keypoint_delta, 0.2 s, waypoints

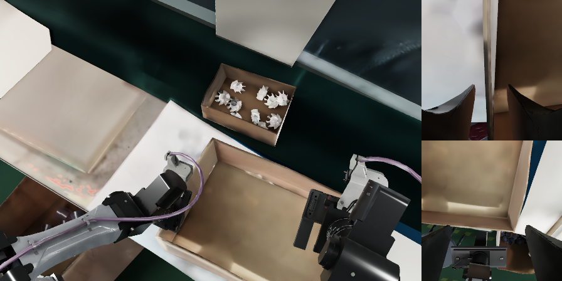R 215 725 145, 17 86 48, 95 -1 -32, 87. L -89 983 255, 34 86 38, 89 -16 -43, 38. Camera 1050, 0 91 42, 100 0 0

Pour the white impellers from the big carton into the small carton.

R500500500500499500500499500 L496476502505499498497501502
